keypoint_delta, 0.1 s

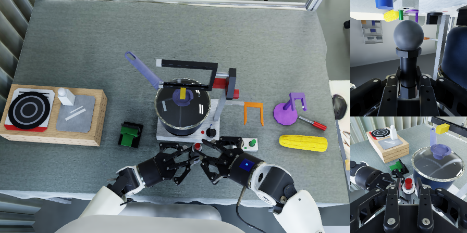R 72 759 199, -69 49 52, 60 1 80, 32. L 57 842 207, 91 -7 40, -40 0 92, 26. Camera 988, 0 93 36, 100 0 0

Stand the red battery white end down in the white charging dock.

R496503503503500504497500497 L500500500511500476490500524
